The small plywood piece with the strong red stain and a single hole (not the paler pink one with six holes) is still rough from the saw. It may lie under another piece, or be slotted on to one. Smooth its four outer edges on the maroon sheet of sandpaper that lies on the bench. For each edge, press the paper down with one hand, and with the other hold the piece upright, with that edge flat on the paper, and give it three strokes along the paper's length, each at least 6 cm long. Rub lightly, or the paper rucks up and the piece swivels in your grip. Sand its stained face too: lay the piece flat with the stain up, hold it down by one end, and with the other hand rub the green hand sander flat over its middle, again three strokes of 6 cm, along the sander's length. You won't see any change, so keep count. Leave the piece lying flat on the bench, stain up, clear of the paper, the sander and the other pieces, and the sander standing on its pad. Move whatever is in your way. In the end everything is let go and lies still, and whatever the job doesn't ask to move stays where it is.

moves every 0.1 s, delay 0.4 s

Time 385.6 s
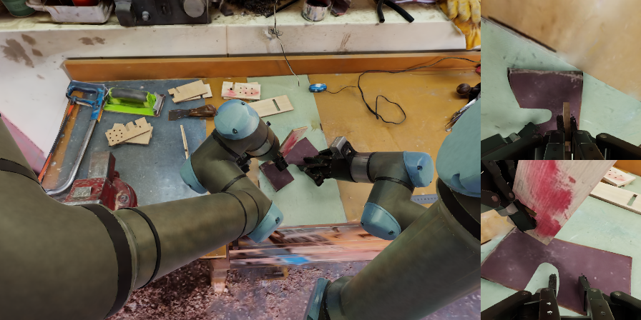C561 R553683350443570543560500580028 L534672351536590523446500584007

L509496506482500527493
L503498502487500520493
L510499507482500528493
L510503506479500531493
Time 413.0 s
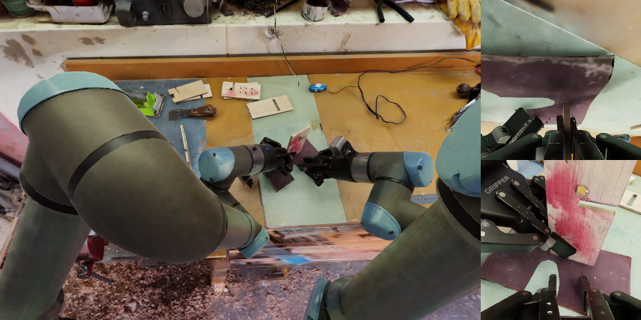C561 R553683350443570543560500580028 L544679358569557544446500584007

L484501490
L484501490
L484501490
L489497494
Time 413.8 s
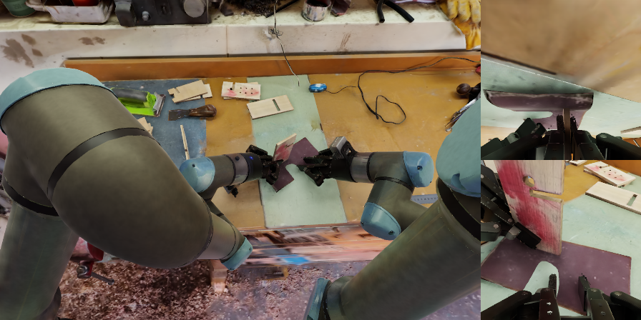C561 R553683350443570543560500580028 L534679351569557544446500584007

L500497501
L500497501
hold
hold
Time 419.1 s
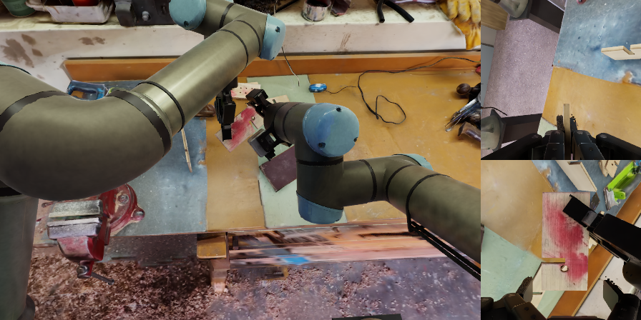C561 R517640363473571565439435546081 L496651352507569428473571565007

R500501500500500500460
R500502500499500500460
R500502500499500500460
R500502500499500500460
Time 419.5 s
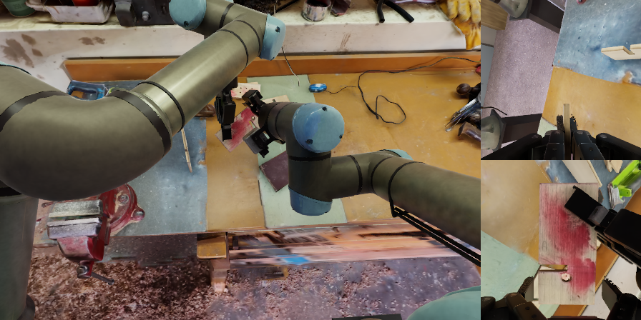C561 R515645367473571565439435546071 L496651352507569428473571565007

hold
hold
hold
hold
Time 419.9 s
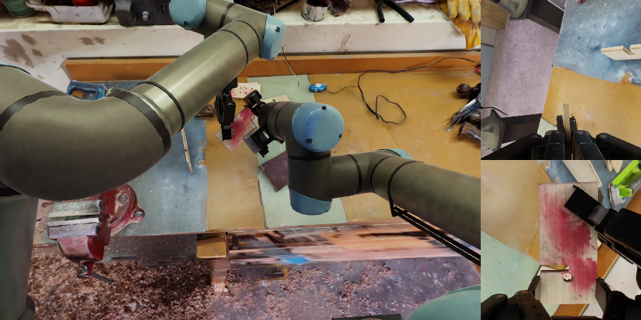C561 R515645367473571565439435546064 L496651352507569428473571565007

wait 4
L500500501500500500523
L500500501500500500523
L500500501500500500523
L499501500500501500511
L499497504
L499493508
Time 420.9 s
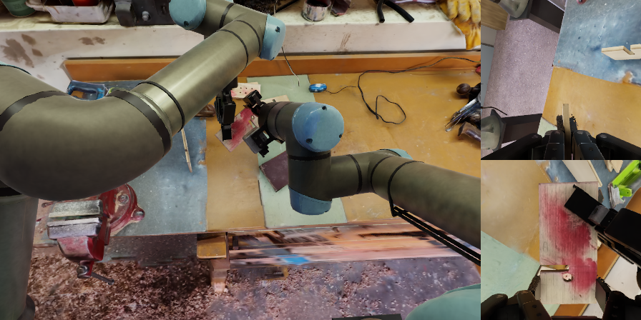C561 R515645367473571565439435546063 L496650352507569428473571565013

L497482520
L494475529
L475481540507503499509
L458492542514506499509
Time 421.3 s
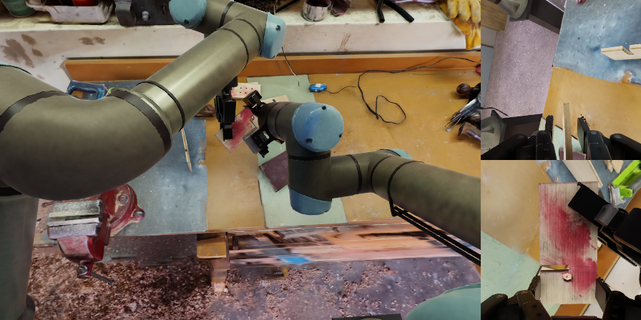C561 R515645367473571565439435546063 L496650352507569428474571566030

R499504496498500499490 L440506541520510498518
R498508491495499498490 L437508538522511497510
R496518480488497494490 L433513536522511497519
R494525472483495491490 L433512537523511497510
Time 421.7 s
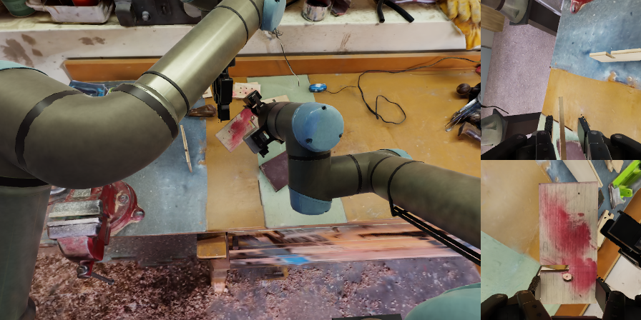C561 R515645367473571565439435546063 L492643363505572431476568569035

R491537460475494486490 L434512537523511498519
R490544453470493484490 L434512536523511497510
R489547448467492483490 L435512535522511498520
R489549448467492483490 L435512535522511497510
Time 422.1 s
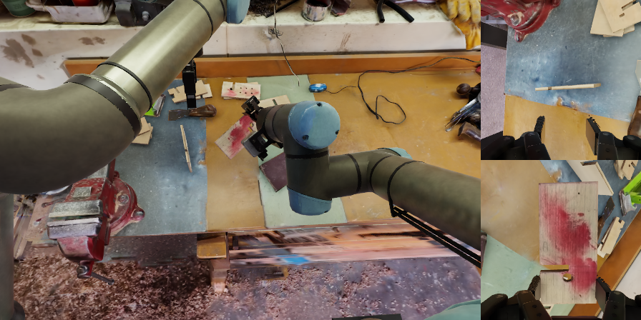C561 R514650362475579557436443551063 L470647377500588452488547587054

R491545458474493486490 L444510531519509498516
R493541469480495489490 L451508526517508498506
R497531485490498495490 L468505517511505499509
R498523494496499498490 L477503511508504499500
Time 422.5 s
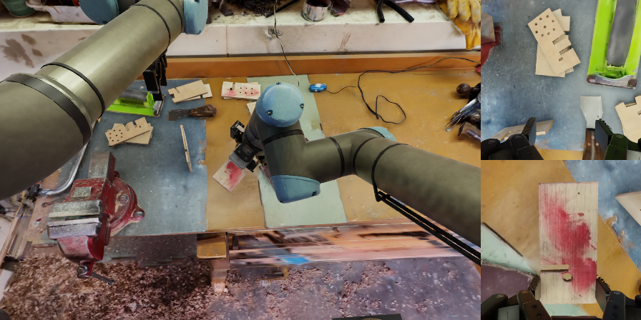C561 R511666345489597522423478560063 L447651390499598479503521598075

R500515500 L490501505503501500500
R500512500 L495500502
R500508500
R500507500
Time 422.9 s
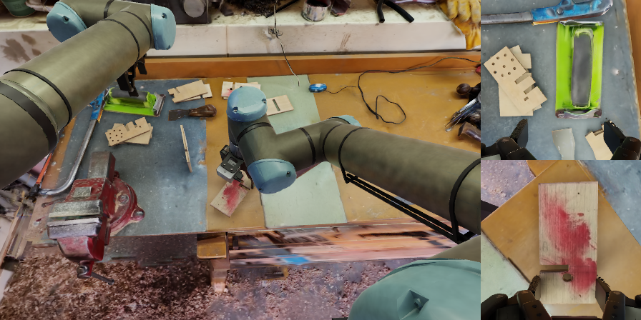C561 R508679335500600499418501558063 L431655399500600498512502599087

R500504500
R500502500
hold
hold
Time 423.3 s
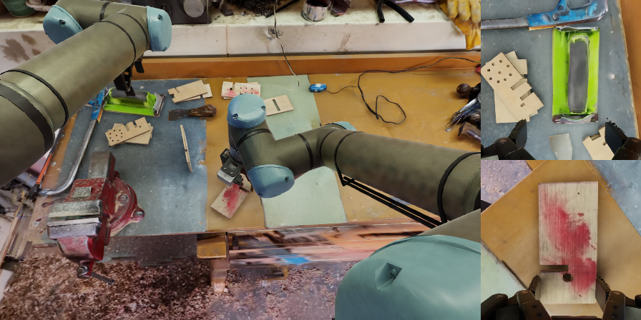C561 R508683335500600499418501557063 L429655400500600499513501599088

R500500500500500500519 L499502502
R500500500500500500519 L498504504
R500500500500500500519 L496511509500501500486
R500500500500500500512 L494518512500501500486
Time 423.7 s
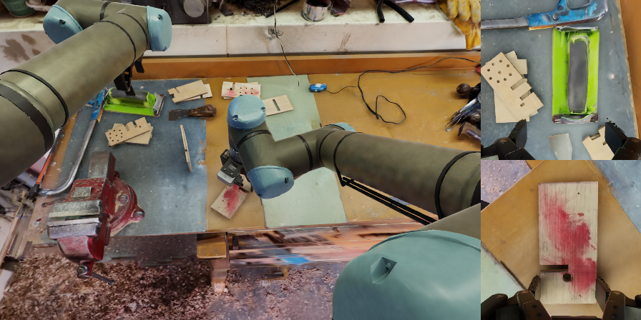C561 R508684335500600499418501557063 L429655400500600500513500599088

R500494500 L493528513500502500478
R500488500 L494535512500501500491
R500473500497502503500 L496538507499501500492
R500463501495504506500 L497536502
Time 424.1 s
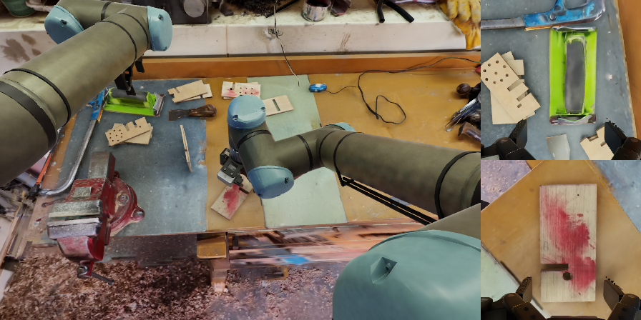C561 R508684335500600499418501557082 L429656402500600500513500599080

R499469502485509516472 L498529499
R499484502478513523472 L498523499
R500496503472517528460 L499516499
R499498502472517527467 L499513499
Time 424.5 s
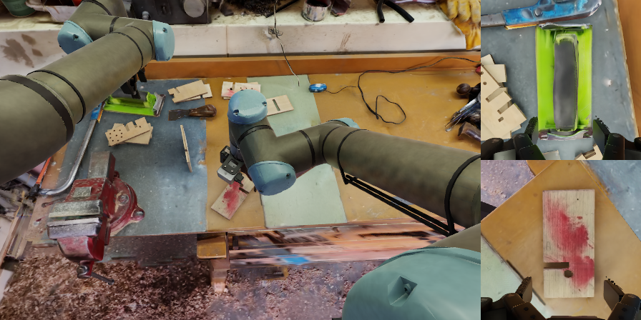C561 R509679335499600497419501558082 L427667406500600500515500599065

R499498502476515524464 L499508499500500500460
R499498502479512521477 L499506499500500500460
R500499501486508514482 L499504498500500500460
R500500502491506510495 L499502499500500500460
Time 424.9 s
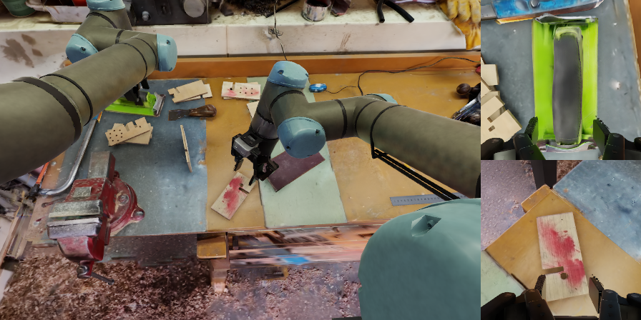C561 R508673335469591473430497571046 L427674406500600500515500599065

R500500501497503504500 L499502499499500500469
L499502499499500500469
L499502499499500500469
L499502499
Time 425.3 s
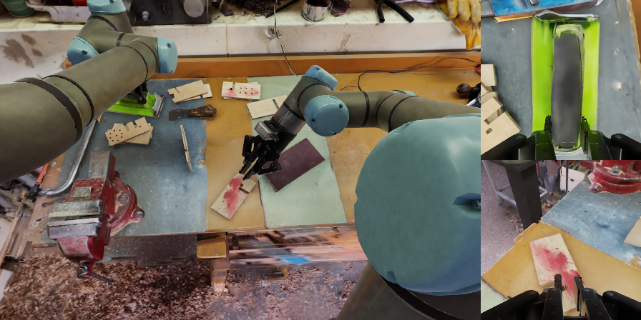C561 R508672335445573459441500581013 L427675406500600500515500599032

L499502499
L499502499
L499502499
L499502499
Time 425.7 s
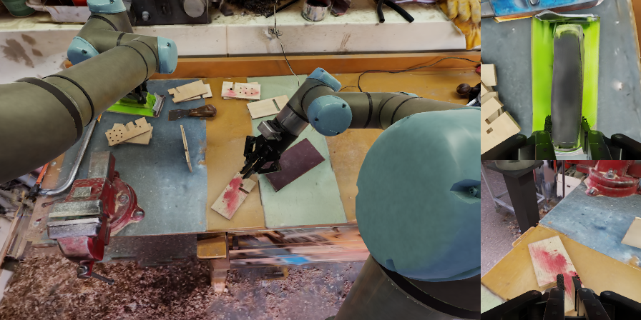C561 R508672336442570459443500582011 L427675406500600500515500599032

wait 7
L499496499
L499490499
L499474499
L500459501
L513451488501502500490
L526452474501504500490
R499506500 L541458458501506500490
R499512500 L546464452501507500490
R499518500500499500500 L550473447501508500490
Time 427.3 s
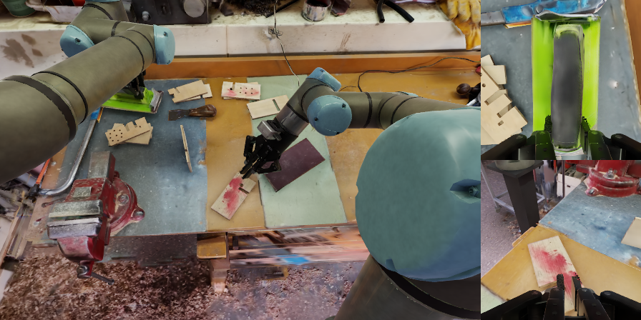C561 R508672336442570459443500582011 L427667405500600499515501599032

R499519499 L551477447501508500490
R499516499 L551486446500508500490
R500511499 L552491446500507499490
R500506499 L553496445500508499490
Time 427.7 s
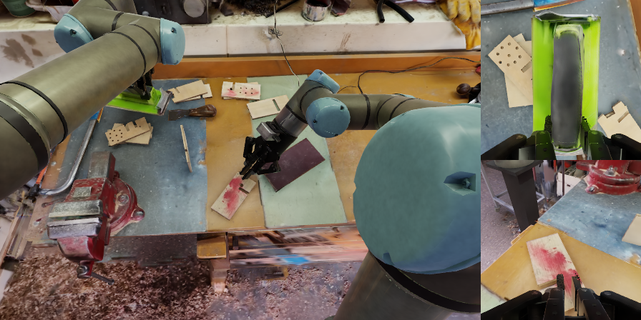C561 R508675336442571459443500582011 L440654390500600499522501598032

R500504499 L553496445501508499490
R500502500 L553497445501508500490
R500502500 L552497445501508500490
L553497445501508500490
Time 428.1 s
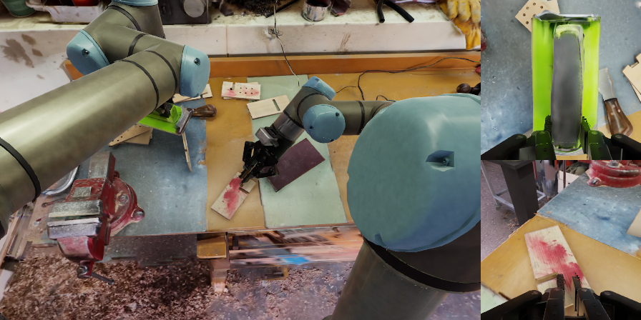C561 R508680336442571459442500581011 L458649370500600499531501595032

L552497445500508500490
L553497445500508500490
L552498445500508500490
L551501445501508499490
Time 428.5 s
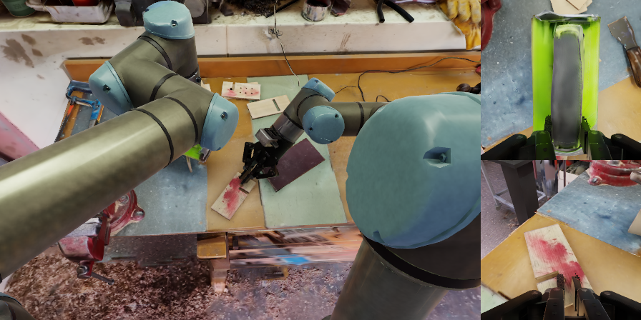C561 R508681336442570459442500581011 L477649350500600499541501591032

L550503447501507499490
L534517463500505500490
L520529479
L504539495
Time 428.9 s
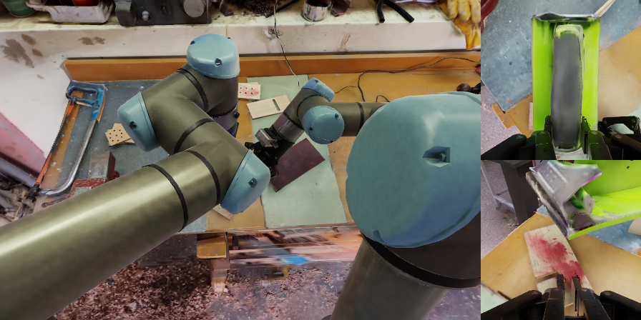C561 R508681336442570459442500581011 L495649330499600499550501587032

L502538498
L499529501
L499522501
L499510501
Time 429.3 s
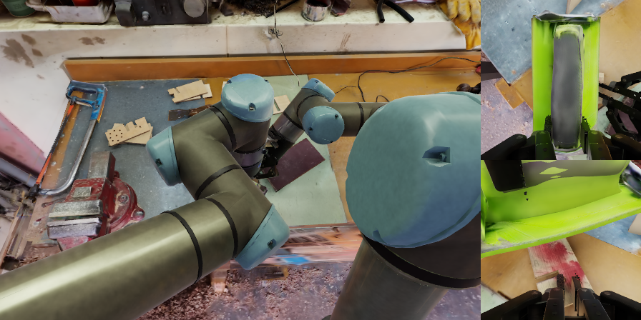C561 R508681336442570459442500581011 L506656318499600499555501584032

L500504500
hold
hold
L499504499
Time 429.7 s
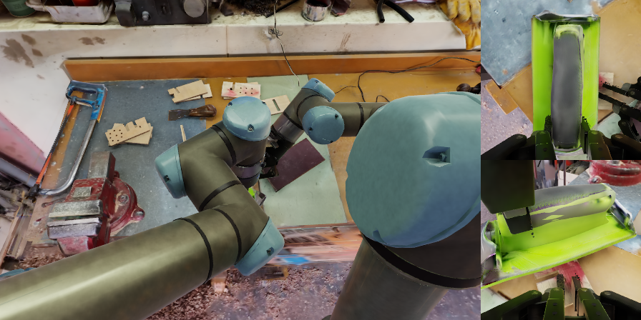C561 R508681336442570459442500581011 L506667318499600499555501584032

R500501500 L498510499
L498513499
L499512500
L500509500
L500507500
L500504500500501499514
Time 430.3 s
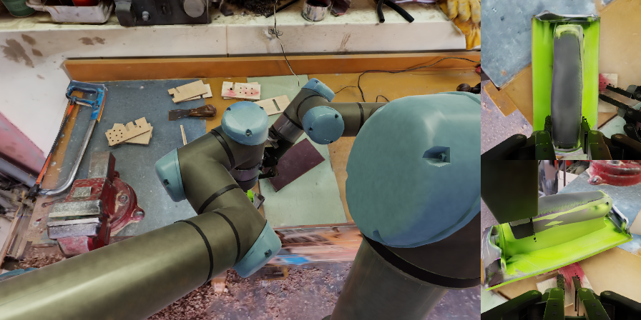C561 R508681336442570459442500581011 L506669317500600499555501584032

L500501500500501499512
L500500500500500500512
L500499500500500500506
L501501500
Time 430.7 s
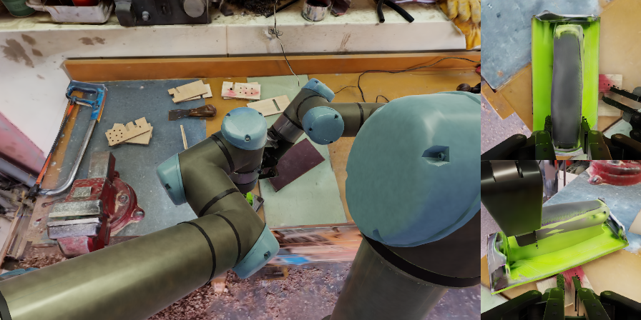C561 R508681336442570459442500581011 L505672317500600499555501584032

L501504500
L500504500
L500503499
hold
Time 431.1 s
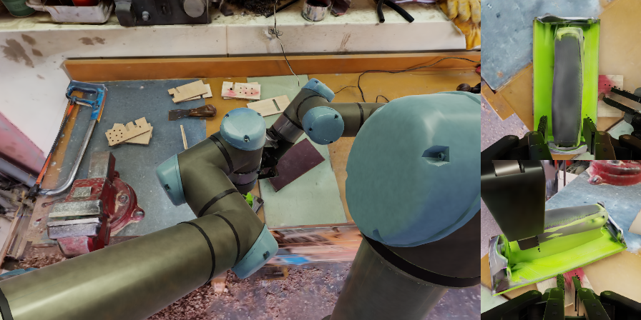C561 R508681336442570459442500581011 L505673317500600499555501583044

hold
R500501500
hold
hold
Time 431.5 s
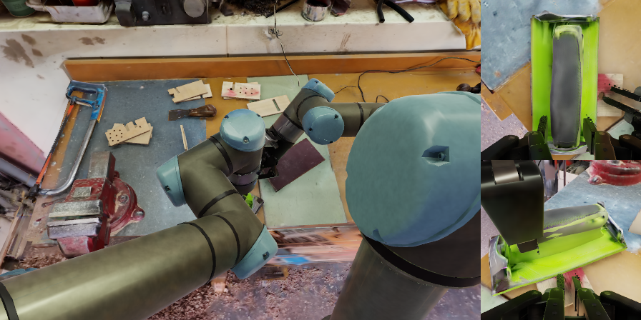C561 R508681336442570459442500581011 L506673317500600499555500583044

hold
hold
hold
R500501500
hold
hold
hold
hold
hold
R500501500
hold
hold
hold
hold
hold
R500501500
R500502500
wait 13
L500500500500500500460
L499500500500500500460
L500500500500500500460
L500500500500500500469
L496499503500499500469
L493498505500498500469
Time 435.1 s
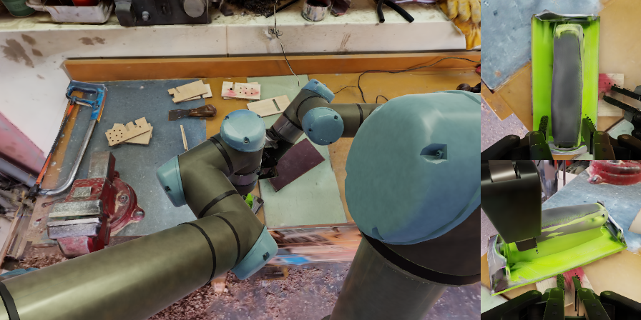C561 R507681336442570459442500582011 L506674317500600499555500583037

L494498505
L497498503500499499490
L500498501499500497490
L501498501498500496490
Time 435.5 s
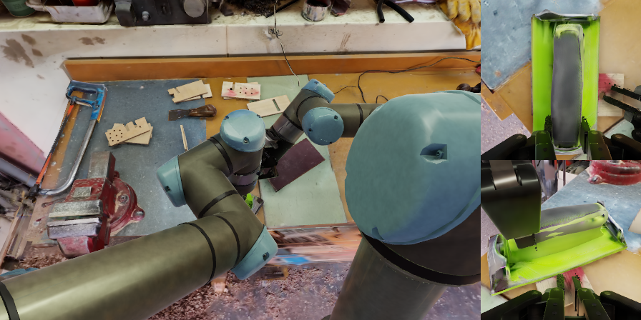C561 R507681336442570459442500582011 L505674318500600499555501584032

L505499497498501496490
L509499494498502496490
L515500489498504496490
L519500485497505496490
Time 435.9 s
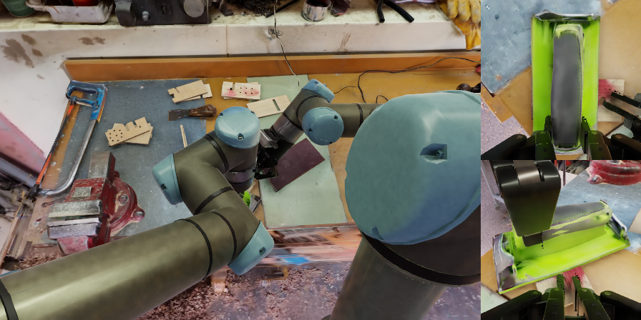C561 R507681336442570459442500582011 L504673318502600498554500584032

L521500482497506497490
L521500481497507497490
L521499482498507497490
L521499482498507497490
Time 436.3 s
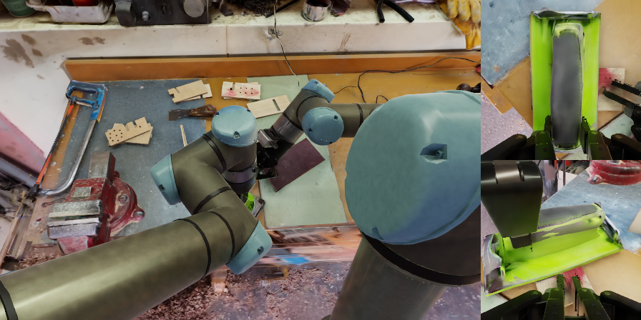C561 R507681336442570459442500582011 L507673316507600495556500583032

L519499482498506497490
L517500482498506497490
L512500488498503497490
L507500493498502498490
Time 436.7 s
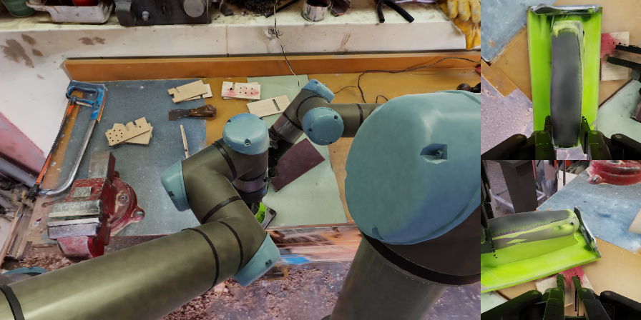C561 R507681336442570459442500582011 L515673309510599491563501578032

L499500502498499498490
L494500507498498498490
L487499515498496497490
L483500517498495497490
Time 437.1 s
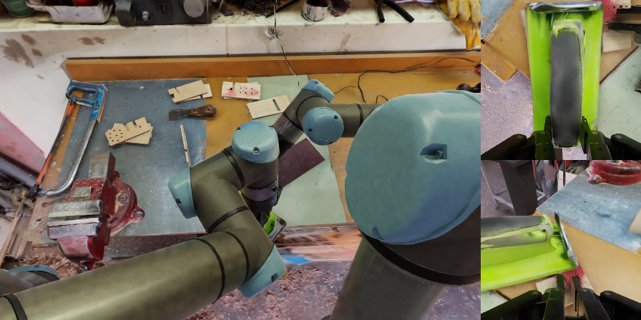C561 R507681336442570459442500582011 L520673303513598488567500574032

L481500520498494497490
L481500519498493498490
L480500518499493498490
L480499518499494498490
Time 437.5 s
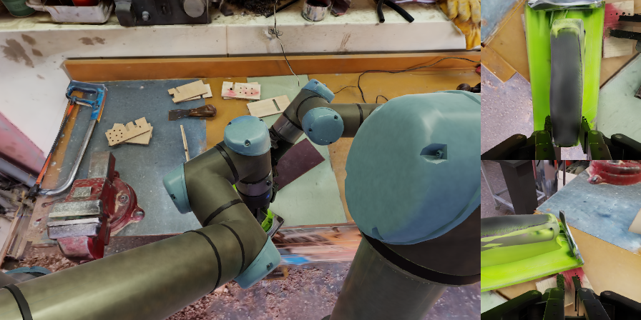C561 R507681336442570459442500582011 L518673306516598486565500576032

L481499517499494498490
L482499516499495499490
L488499511499496499490
L494499507499498498490
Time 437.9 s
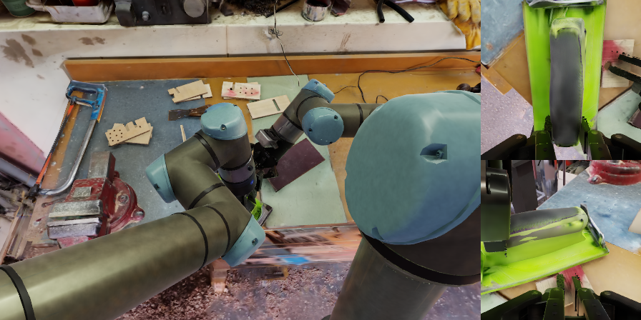C561 R507681336442570459442500582011 L511673313520597485559500581032

L503499500499500497490
L508499495498502496490
L515500488498504496490
L518500484497506496490
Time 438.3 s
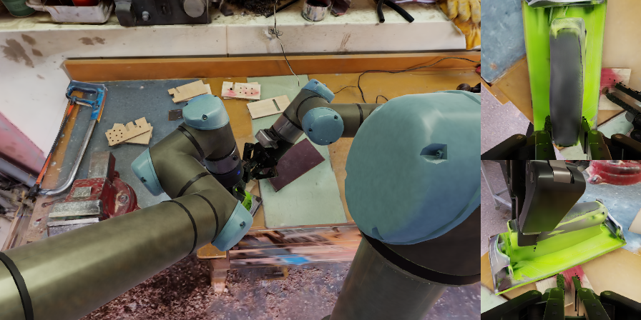C561 R507681336442570459442500582011 L505673317522596485554501584032

L521500482498507497490
L520499482498507497490
L521499482498506497490
L521499482498506497490
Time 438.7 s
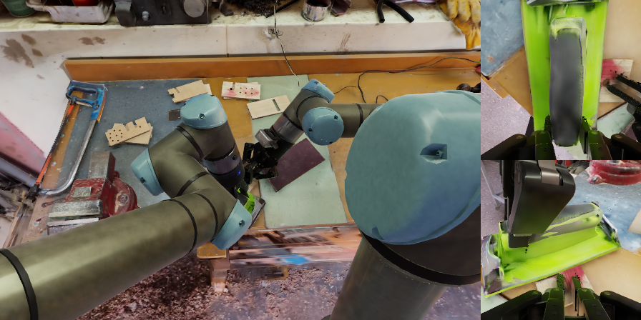C561 R507681336442570459442500582011 L508673315526595482556500583032

L519500482498506497490
L518500483498506497490
L512499489498504497490
L506500493498502498490
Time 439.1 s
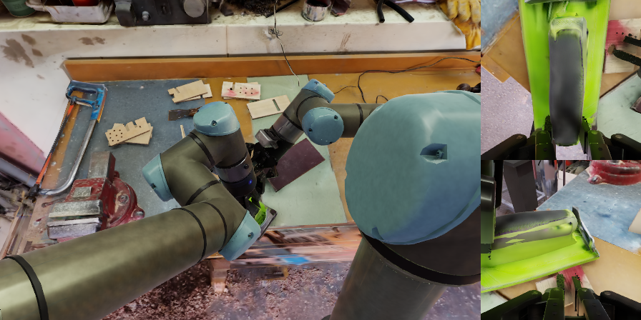C561 R507681336442570459442500582011 L516673308528593477563500578032

L502499498
hold
hold
hold
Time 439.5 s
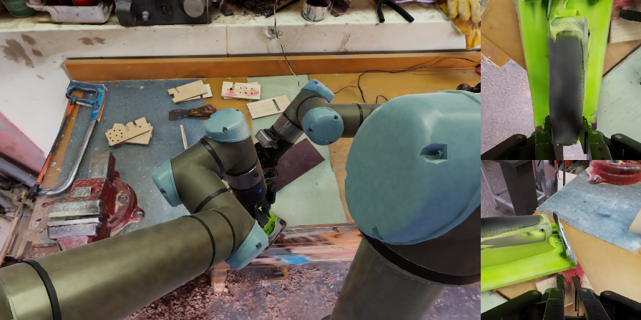C561 R507681336442570459442500582011 L521673303529592473568500574032

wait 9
L500496500
L500493500
R501495499 L500488500
R501488499 L501485501
R517478504500500500509 L501482503
R532471511500500500509 L501480505500499500490
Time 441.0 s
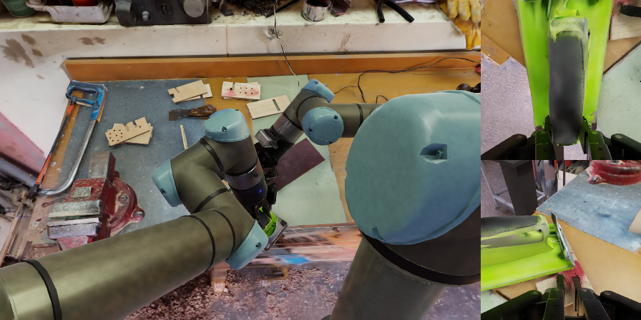C561 R507681336442570459442500582011 L521672302530591472568500574032

R554467518500500500521 L502484523500493500490
R563466520500500500513 L503490539500487500490
R571466523501500500525 L503496560501480500490
R570466522501500500514 L502499567501478501490
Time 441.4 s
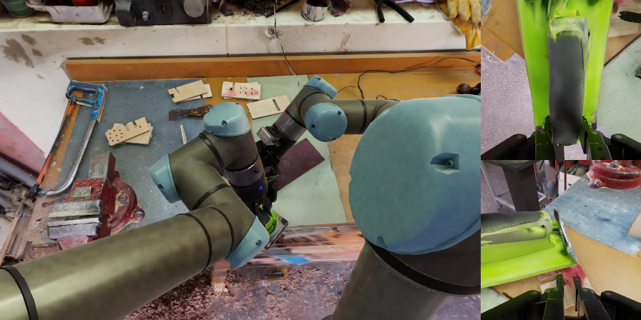C561 R510677336442570458442501582016 L521668303530591472568501574032

R562470520501499500522 L499499574500476501490
R555473517501500500510 L496500574500476501490
R538481512501500500511 L491500574500476500490
R526487508 L489501574501476501490
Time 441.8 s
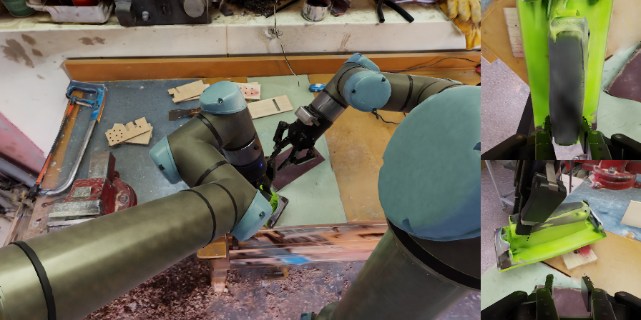C561 R533666343442570458442501582040 L522664317534591478554500584032

R510494503 L485501573500476501490
R505498502 L484502572500476501490
L485508561500480500490
L488513550500484500490
